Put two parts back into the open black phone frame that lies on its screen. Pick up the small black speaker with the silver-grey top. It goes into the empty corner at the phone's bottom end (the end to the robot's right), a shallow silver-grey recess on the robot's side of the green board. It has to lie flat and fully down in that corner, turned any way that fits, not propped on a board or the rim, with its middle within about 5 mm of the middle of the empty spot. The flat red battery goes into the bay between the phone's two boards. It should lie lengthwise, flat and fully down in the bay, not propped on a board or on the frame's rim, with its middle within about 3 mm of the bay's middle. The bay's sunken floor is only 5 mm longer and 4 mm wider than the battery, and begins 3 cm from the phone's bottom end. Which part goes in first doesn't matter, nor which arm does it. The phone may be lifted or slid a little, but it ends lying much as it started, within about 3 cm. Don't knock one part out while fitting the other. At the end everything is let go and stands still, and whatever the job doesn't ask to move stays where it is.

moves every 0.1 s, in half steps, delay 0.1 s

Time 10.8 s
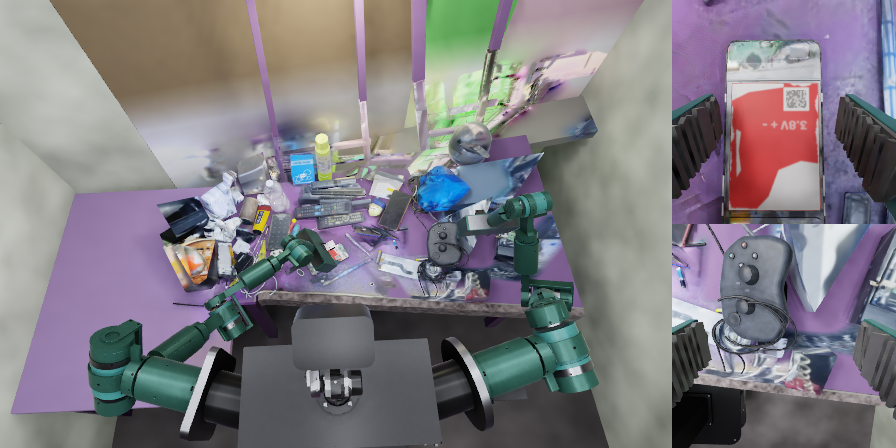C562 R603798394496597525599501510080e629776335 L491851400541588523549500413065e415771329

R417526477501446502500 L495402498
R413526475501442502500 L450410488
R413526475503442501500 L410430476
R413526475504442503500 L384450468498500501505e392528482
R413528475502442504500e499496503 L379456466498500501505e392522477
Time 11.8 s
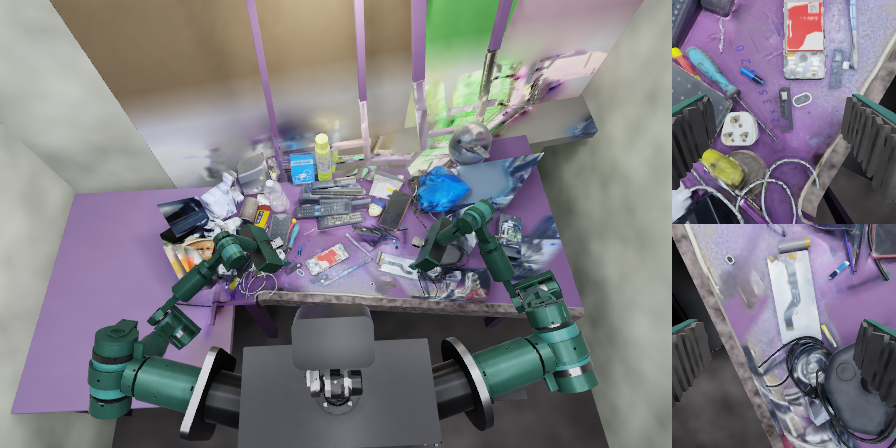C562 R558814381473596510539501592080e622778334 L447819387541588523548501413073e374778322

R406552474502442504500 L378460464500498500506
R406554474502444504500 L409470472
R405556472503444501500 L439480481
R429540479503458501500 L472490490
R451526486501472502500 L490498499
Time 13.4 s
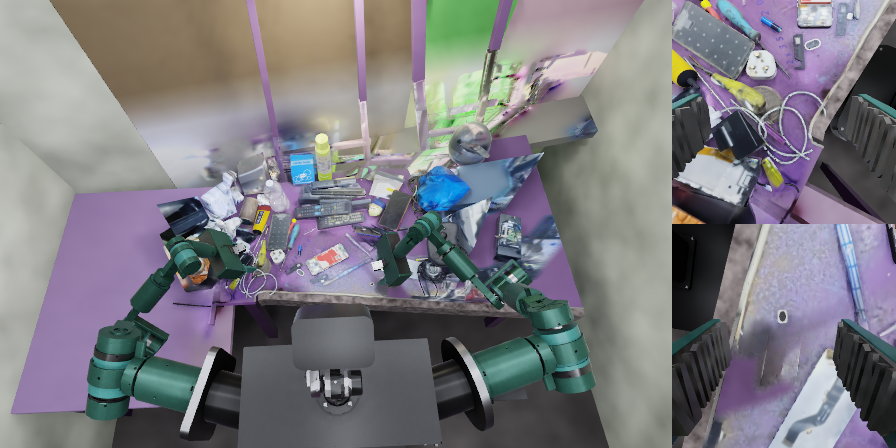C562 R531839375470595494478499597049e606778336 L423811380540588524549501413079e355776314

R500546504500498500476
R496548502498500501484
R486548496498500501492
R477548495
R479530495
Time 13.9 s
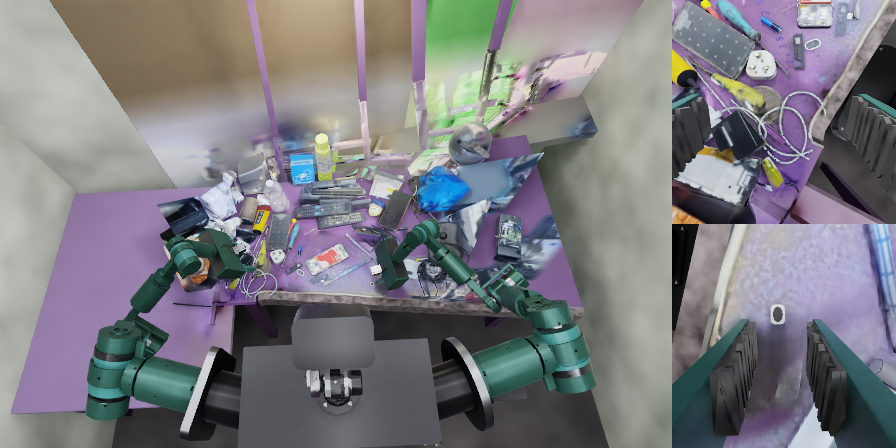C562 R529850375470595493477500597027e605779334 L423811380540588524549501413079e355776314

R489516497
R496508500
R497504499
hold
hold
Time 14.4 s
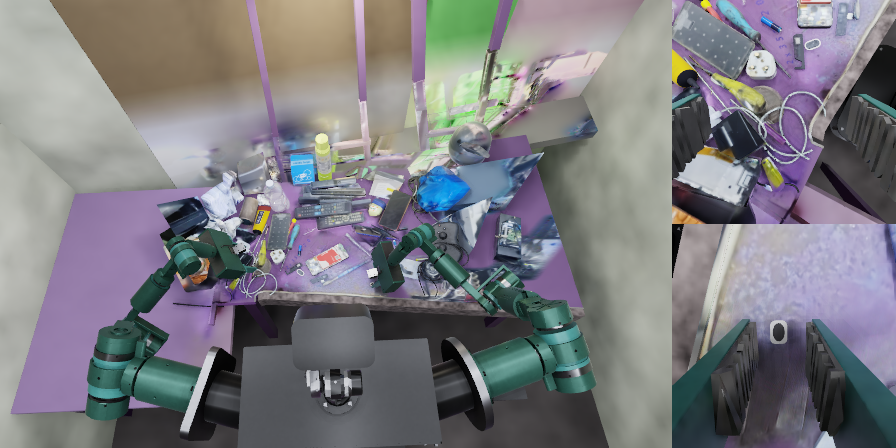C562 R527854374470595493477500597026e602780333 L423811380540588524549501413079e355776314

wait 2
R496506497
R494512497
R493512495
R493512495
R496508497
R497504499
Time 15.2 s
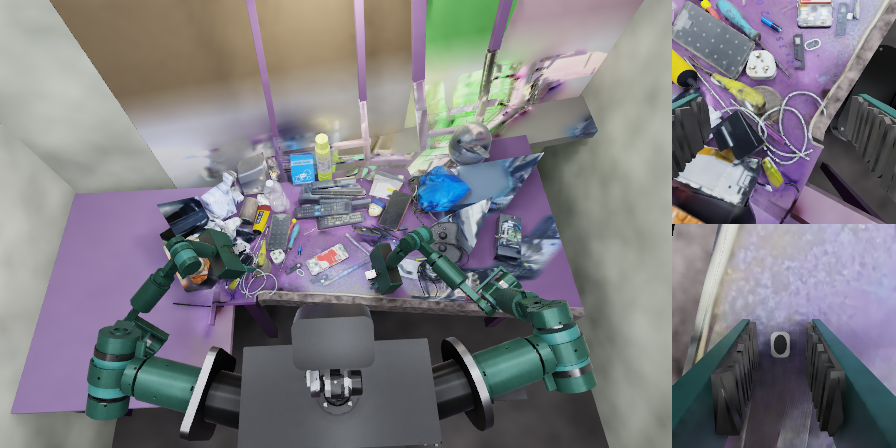C562 R526856374470595493477500597026e601780333 L423811380540588524549501413079e355776314

hold
hold
hold
hold
R500500500500500500483
R500500500500500500483
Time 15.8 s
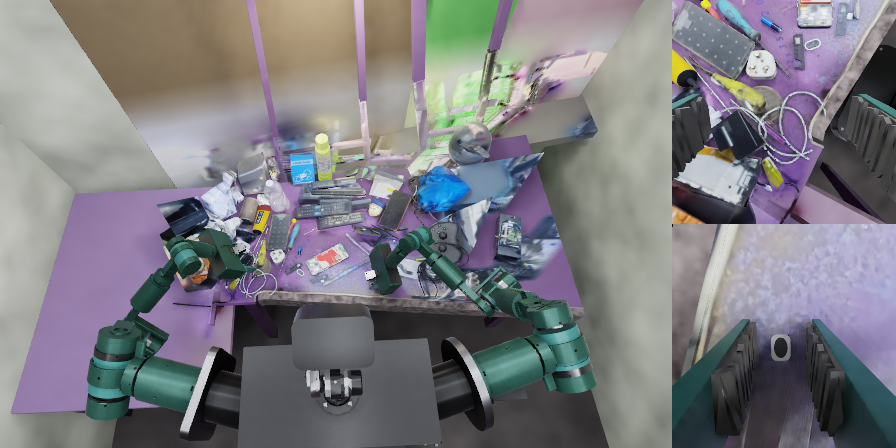C562 R525857374470595493477500597022e600780332 L423811380540588524549501413079e355776314

R500500500500500500491
hold
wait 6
R500478500
R500458500
R493448508500508500500
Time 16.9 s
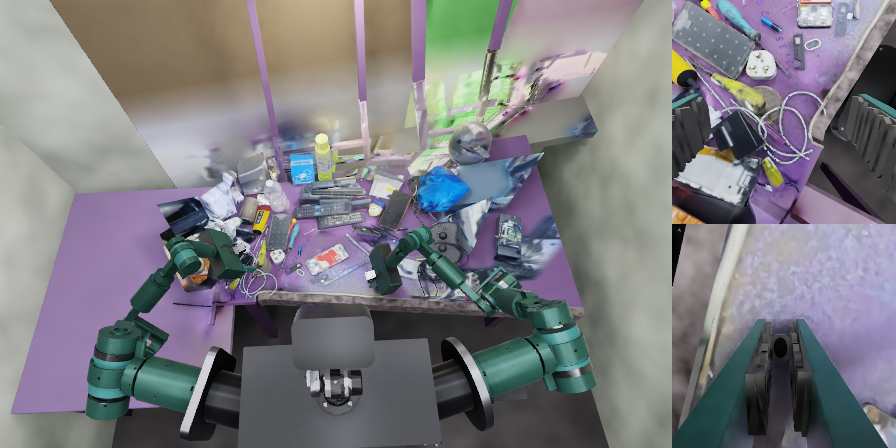C562 R525854373470595493477500597010e600780332 L423811380540588524549501413079e355776314

R488444516500518500500
R479464525500534500500
R474488532500548500500
R470496537500552500500
R469498535500552500500
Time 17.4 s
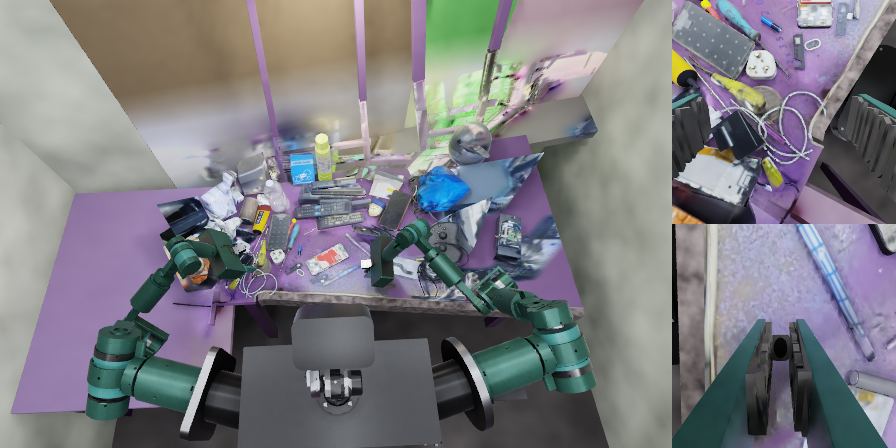C562 R521845380469595502507500600010e596780332 L423811380540588524549501413079e355776314

R467498536500552500500
R467500536500552500500
R468500538501554502500
R468498538501552502500
R467498536500552500500
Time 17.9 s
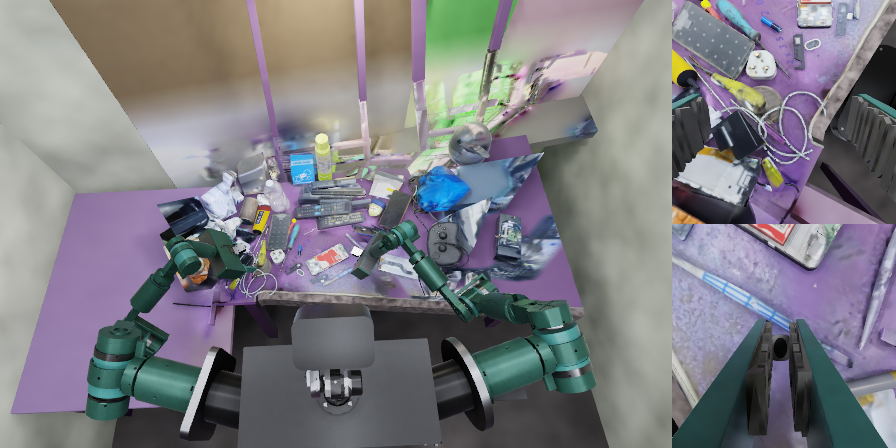C562 R513845389473595517554501584010e583779329 L423811380540588524549501413079e355776314

R467498536500552500500
R467500536500552500500
R470500537500554500500
R474518532502530499500
R479536528502506499500e483466536
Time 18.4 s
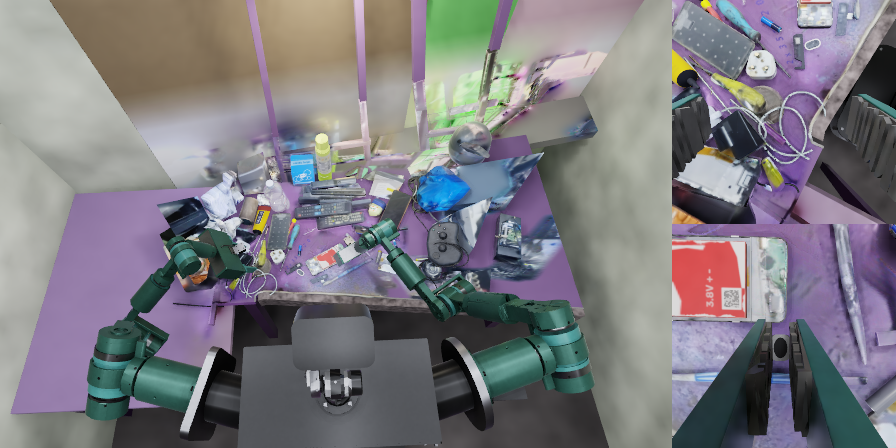C562 R506846399484595527587501550010e567773329 L423811380540588524549501413079e355776314

R489528517e500476534
R495512512
R497506506
R499504503
hold
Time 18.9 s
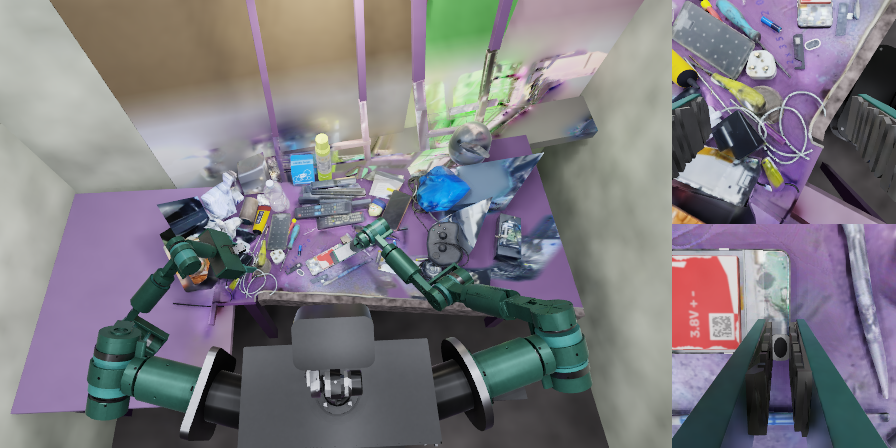C562 R504852402485595527587500549010e565768334 L423811380540588524549501413079e355776314

hold
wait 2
R495508503
R489514506
R489510506
R493506504
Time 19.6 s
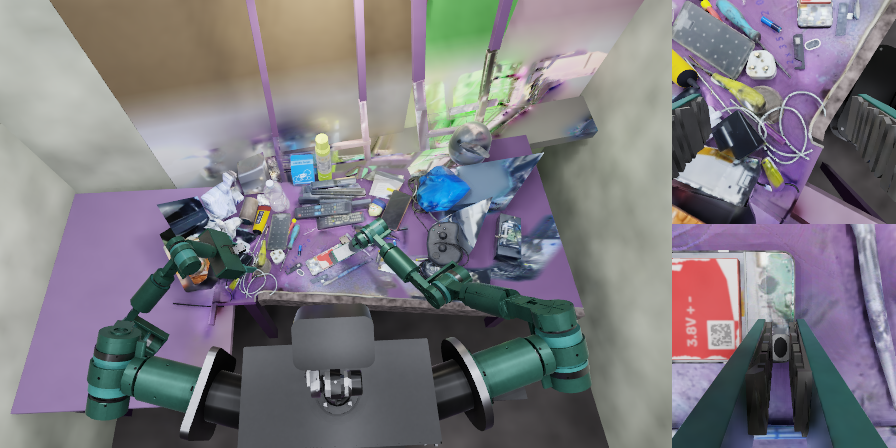C562 R502854403485595527587500549010e564766335 L423811380540588524549501413079e355776314

R498502501
Re508500507
Re508500507
hold
hold
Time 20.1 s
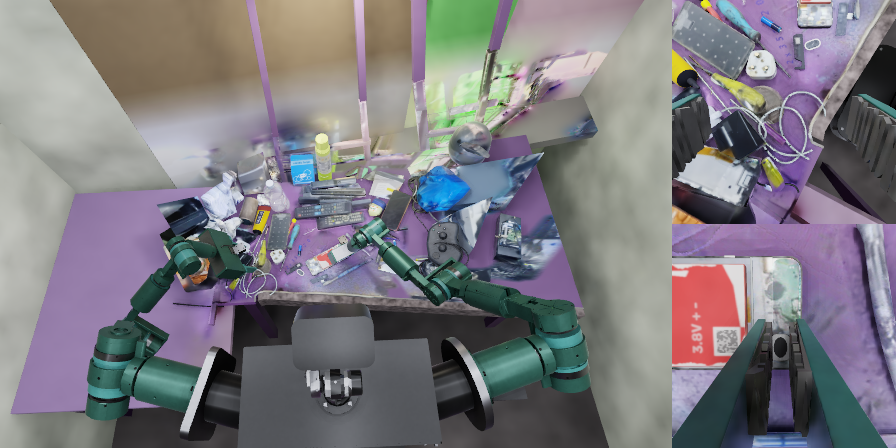C562 R501854403484595528587500548010e563765337 L423811380540588524549501413079e355776314

hold
hold
R498492501
R497482504
R505480493
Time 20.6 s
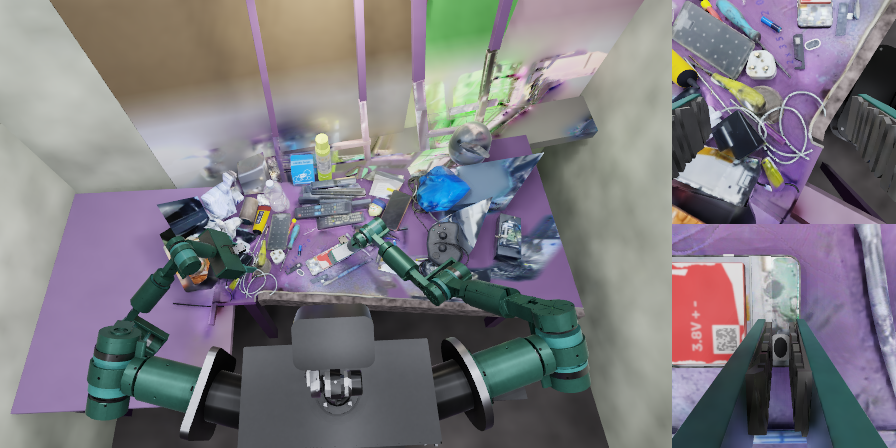C562 R501853403485595527587500548010e564765336 L423811380540588524549501413079e355776314

R515484481
R510496485
R504504498e515500510
R498508505e508490519
R498510508
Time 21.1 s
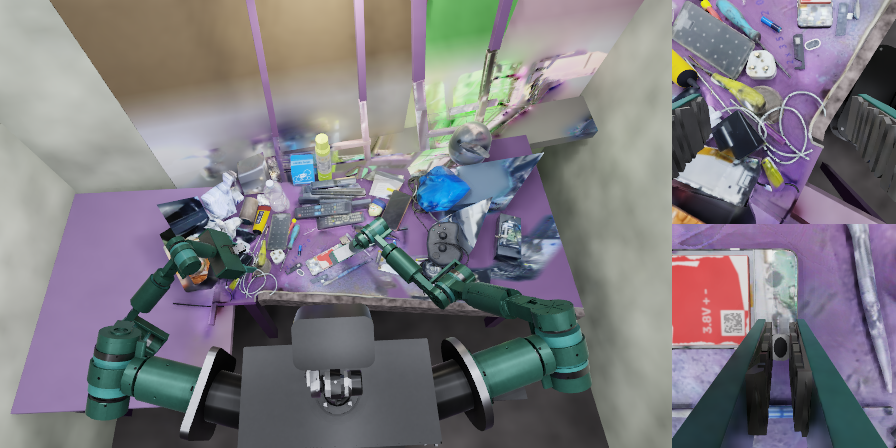C562 R503851401485595527587500548010e567768335 L423811380540588524549501413079e355776314

R497508504
R499506503
hold
hold
hold
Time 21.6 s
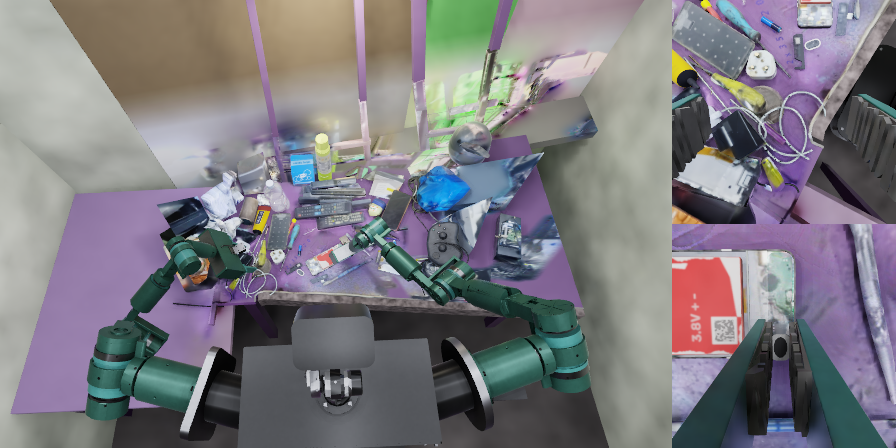C562 R503853402485595527588500548010e566766337 L423811380540588524549501413079e355776314

hold
R497504504
R494510506
R496508505
R496504502
hold
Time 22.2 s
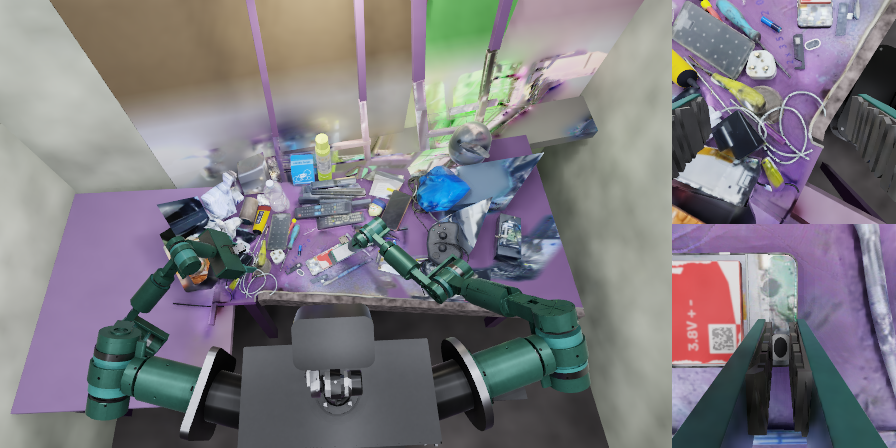C562 R502854403485595527588500548010e565765338 L423811380540588524549501413079e355776314

hold
hold
hold
R500500500500500500508
R500500500500500500508
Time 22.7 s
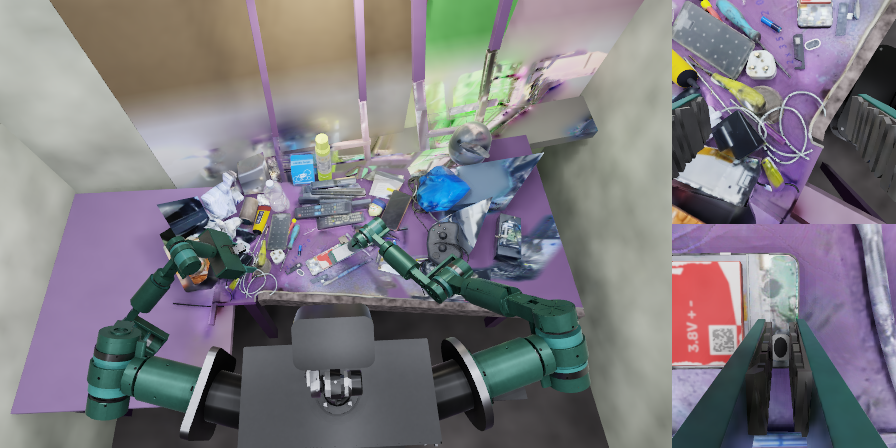C562 R502854403485595527588500548012e565765338 L423811380540588524549501413079e355776314

hold
hold
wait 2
R500490500
R500480500
R501452502
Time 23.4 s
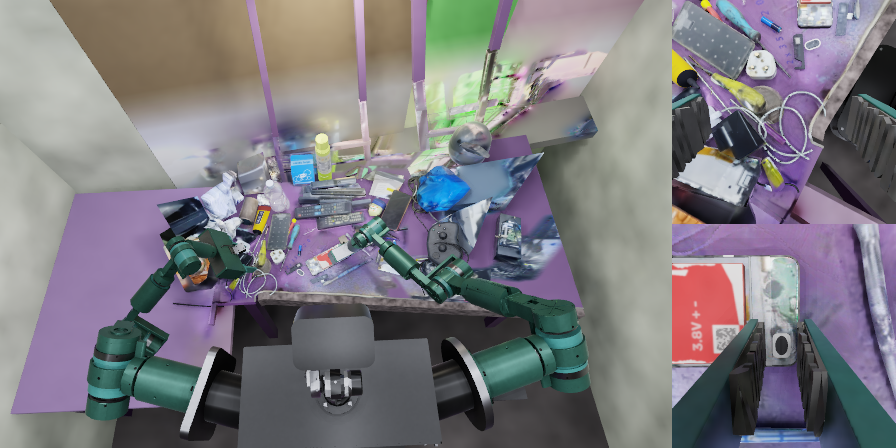C562 R502853403485595527588500548018e565765338 L423811380540588524549501413079e355776314

R502426499
R504434495500500500515
R507454492500500500515
R508464489498500501523e523504508
R506464490500500500516e523502513
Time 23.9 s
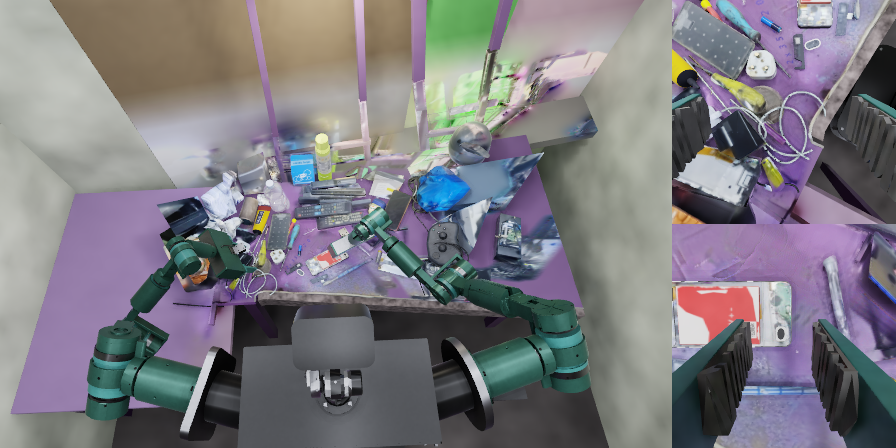C562 R502838402484595527587501549037e568767338 L423811380540588524549501413079e355776314

R509466491500500500524
R508464489500500500516
R507474492500500500515
R503484494500500500506
R503492496
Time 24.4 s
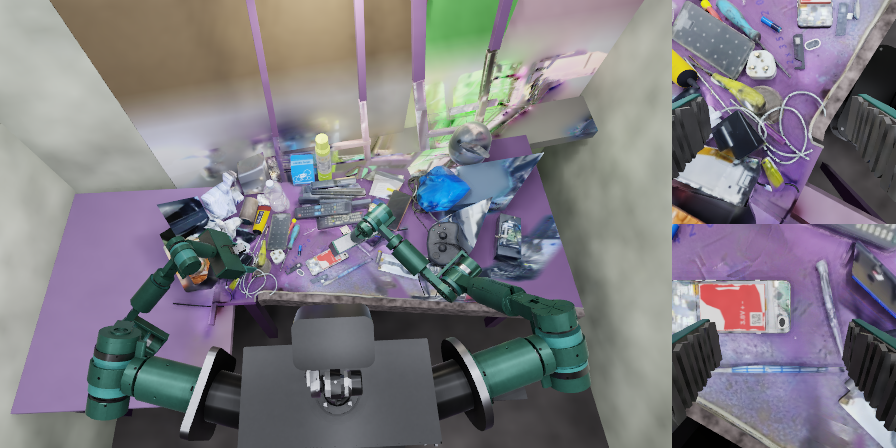C562 R504829400484595527587501549069e572768339 L423811380540588523549501413079e355776314

hold
hold
hold
hold
hold
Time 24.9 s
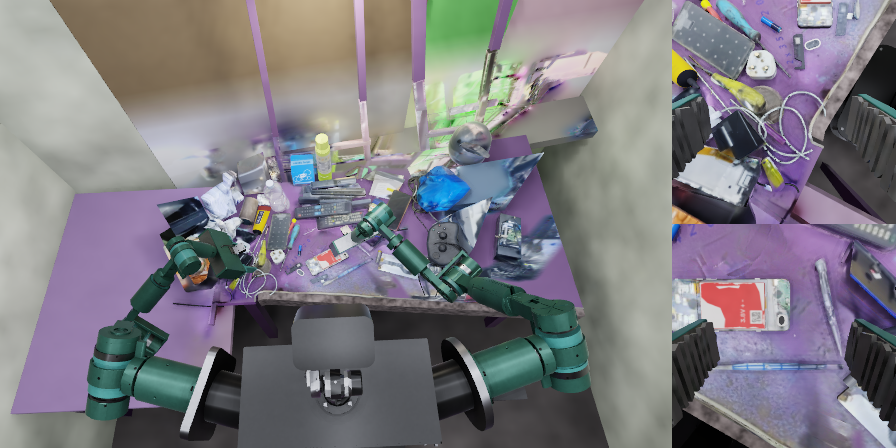C562 R504829400484595527587501549071e572768339 L423811380540588523549501413079e355776314

hold
hold
hold
hold
hold
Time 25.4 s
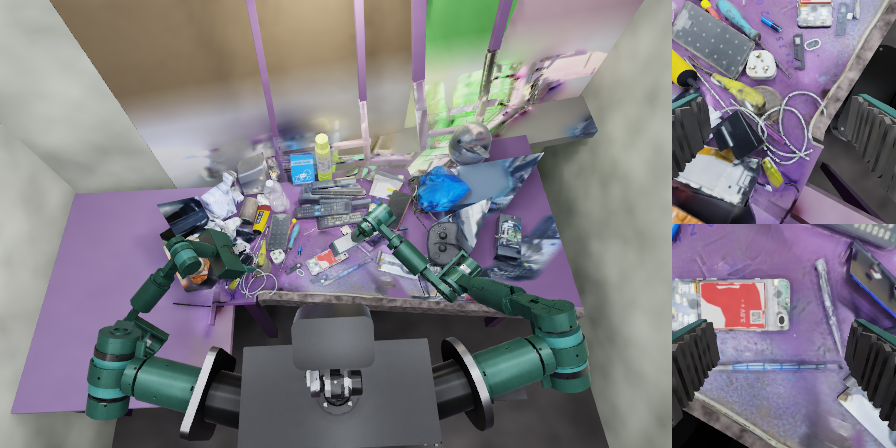C562 R504829400484595527587501549071e572768339 L423811380540588523549501413079e355776314

hold
hold
hold
hold
hold
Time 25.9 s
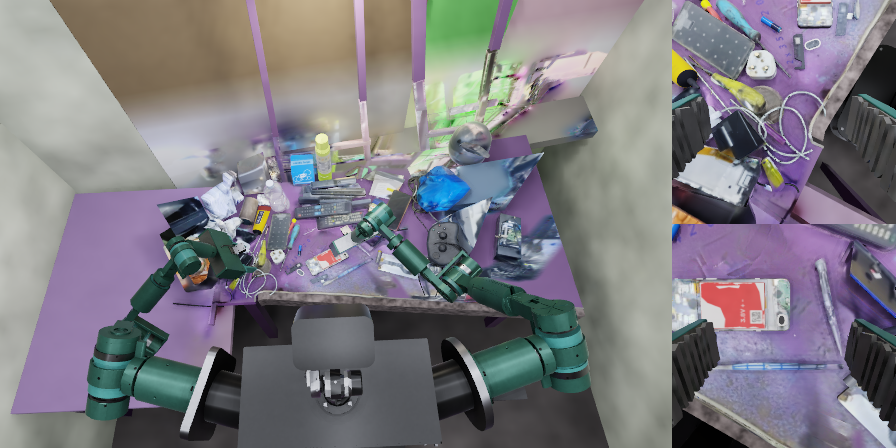C562 R504829400484595527587501549071e572768339 L423811380540588523549501413079e355776314

done
